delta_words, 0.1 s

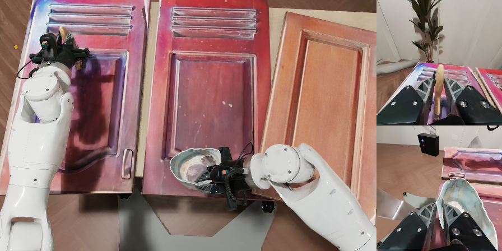R 35 874 116, -70 71 -8, -10 1 99, 8. L -335 829 509, -6 41 91, 100 -4 9, 16. Camera 1001, 0 96 29, 100 0 0

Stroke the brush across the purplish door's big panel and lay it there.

R tipaway 0 close 3 L right 16 down 3 near 2 tipnear 1 close 16
